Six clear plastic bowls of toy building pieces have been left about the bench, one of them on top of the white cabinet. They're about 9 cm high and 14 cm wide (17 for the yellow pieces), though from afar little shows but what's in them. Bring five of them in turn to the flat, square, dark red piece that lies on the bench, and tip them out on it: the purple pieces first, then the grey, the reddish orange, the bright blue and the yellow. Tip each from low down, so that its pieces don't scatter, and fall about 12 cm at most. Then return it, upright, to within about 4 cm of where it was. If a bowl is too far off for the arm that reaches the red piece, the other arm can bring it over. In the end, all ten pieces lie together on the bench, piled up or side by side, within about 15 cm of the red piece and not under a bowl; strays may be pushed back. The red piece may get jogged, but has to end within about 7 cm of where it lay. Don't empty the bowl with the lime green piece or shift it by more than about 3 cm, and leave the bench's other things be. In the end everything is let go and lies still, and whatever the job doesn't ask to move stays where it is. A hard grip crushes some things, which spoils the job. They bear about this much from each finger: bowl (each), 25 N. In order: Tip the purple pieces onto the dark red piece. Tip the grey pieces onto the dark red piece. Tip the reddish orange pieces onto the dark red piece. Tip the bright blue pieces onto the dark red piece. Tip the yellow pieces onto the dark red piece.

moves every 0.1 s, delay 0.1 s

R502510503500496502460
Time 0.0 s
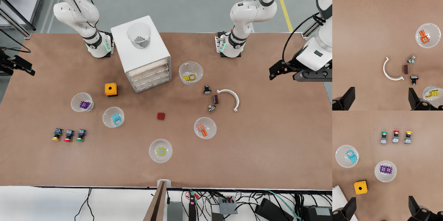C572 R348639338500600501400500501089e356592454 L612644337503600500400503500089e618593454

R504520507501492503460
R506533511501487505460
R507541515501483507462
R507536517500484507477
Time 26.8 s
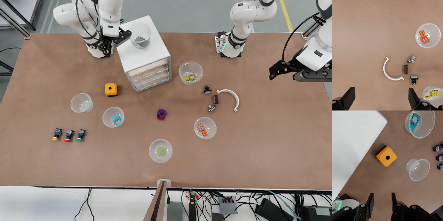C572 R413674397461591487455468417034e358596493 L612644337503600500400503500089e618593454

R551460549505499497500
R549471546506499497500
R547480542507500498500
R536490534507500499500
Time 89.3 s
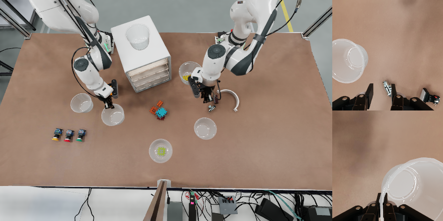C572 R406736335509597476527474407007e364599432 L550716342506598483472518594034e608597441

R492524499
R494521500499501501500
R495518500
R495516499
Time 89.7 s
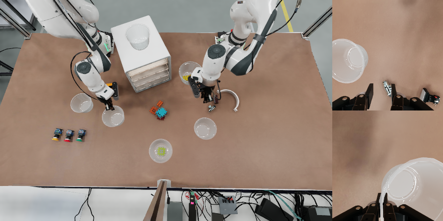C572 R405742335508596475528474408007e364601427 L550716342506598483472518594034e608597441

R496514498
R496513497
R496514497
R496514497
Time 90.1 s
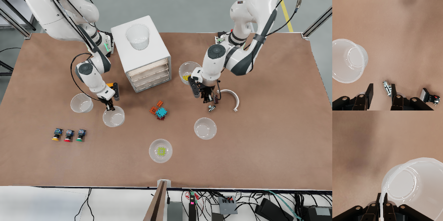C572 R404745336508596475529474408007e364602425 L550716342506598483472518594034e608597441

R496511497
R497508496
R497505496
R497504496
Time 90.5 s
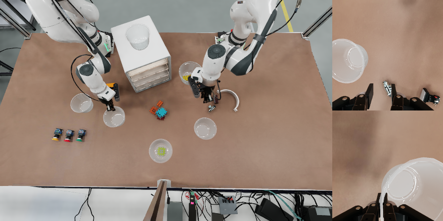C572 R404747336508596475528474408007e365603423 L550716342506598483472518594034e608597441

R497504497
R496504498
R497504498
R498503499
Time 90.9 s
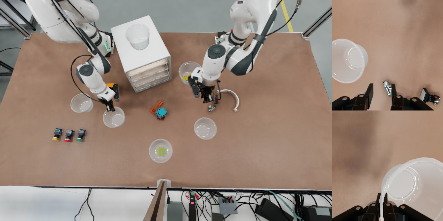C572 R404748335508596474528473408007e365603423 L550716342506598483472518594034e608597441

R499502499
hold
hold
hold
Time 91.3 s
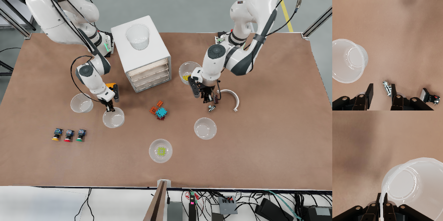C572 R403748335508596474527473407007e365604422 L550716342506598483472518594034e608597441

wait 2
L498500504500496500500
L496499508500491500500
L492499514500484499500
L490498519500480498500
L490497523500477497500
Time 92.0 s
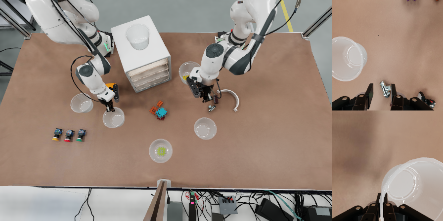C572 R403748335508596474527473408007e365604422 L548716344506598483462518591034e608597441

L489496524500475497500
L489495523501474497500
L489495522501473497500
L489495521501473497500
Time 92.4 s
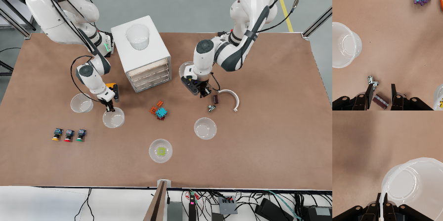C572 R403748335508596474527473408007e365604422 L544717351512598485440519578034e606597442

L488495520501474497500
L487496519501474497500
L486497519501474497500
L484499519501473497500
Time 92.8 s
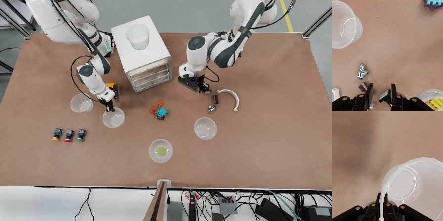C572 R403748335508596474527473408007e365604422 L541716358517598488421521558034e604597443

L483501520502473497500
L481502520503473497500
L480503520504473498500
L479504521504473499500
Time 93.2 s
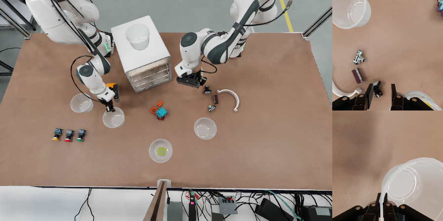C572 R403748335508596474527473408007e365604422 L538715365523597491409525533034e603597443

L478505522505473499500
R500499501499500500527 L477504525505473500500
R500499501499500500527 L476504527506472500500
R500494502499500500526 L476503528506472500500
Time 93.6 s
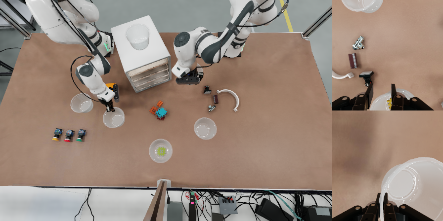C572 R403748335508596474527473408014e365604422 L534715370526596496404526507034e601598441

R499490503500500500514 L476503528506472500500
R499482505 L476502528506472500500
R498474508 L476502528506472501500
R496463511 L476502528506472501500
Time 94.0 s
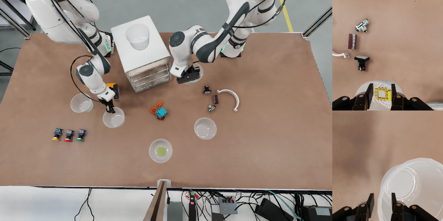C572 R404747334508596474527472408034e365603423 L530716377527596502406527479034e599599440

R492456516 L476502529507472500500
R490452519502499502540 L476503529507472500500
R488451522502499502540 L476504529507472500500
R489456521502499502540 L477512527506475500500
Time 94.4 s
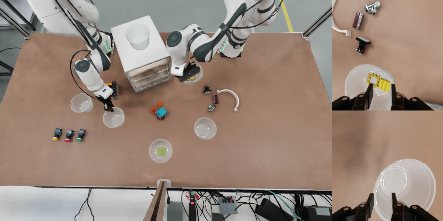C572 R405738334509596473526472408035e364600429 L526716382525596508414526456034e598600440

R490464519502498502540 L479518524507479500500
R491472517503498502530 L481521521507482501500
R492482515503499501518 L483518517507487502500
R494487513502499500506 L484517513506491502500
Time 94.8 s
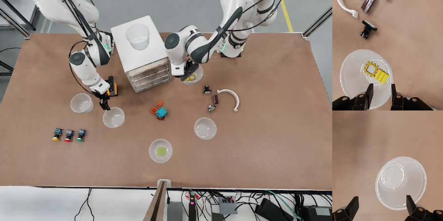C572 R404727337507596474526473407083e364595441 L523719388524596514426527438034e596601438

R495489511 L486516511505493502500
R495490511 L487514510505494503500
R495490511502498500500 L488514510505495503500
R495490511502498501500 L490513509505496502500
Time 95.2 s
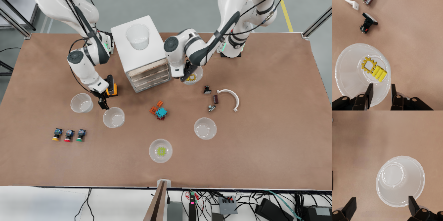C572 R403724337507597475526474407089e365595443 L521724390523596516431528433034e595602436

R496489511502498501500 L490513510505496502500
R497489510 L490514510505496502500
R497490509 L491511509505496502500
R497492509 L492509508505497502500
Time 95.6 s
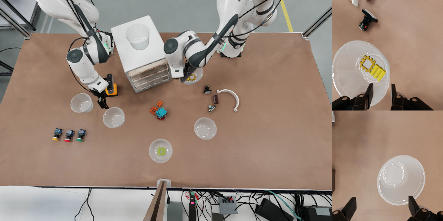C572 R403723338506597475527475407089e365594445 L520726390523596517433528431034e594603435

R498493509 L492506507505498502500
R498494509 L492504507505498503500
R498494509 L492504507505498503500
R497495507 L492504507505498503500
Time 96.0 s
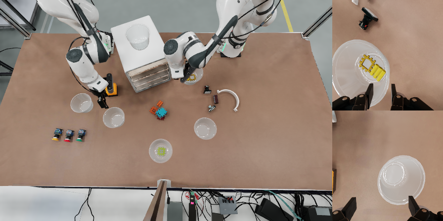C572 R403722338506597476527475407089e365594446 L520727391522596518434528430034e594603434

R497496505 L494504506504499502500
R497499504 L495503503503500501500
R498501503 L496501501
L497499500
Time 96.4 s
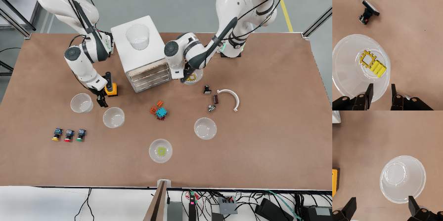C572 R402720340506597477528476407089e365594448 L519728392521596521435529430034e593604433

L497498499
R501500498 L498498498
R501500498 L499498499
R501500498
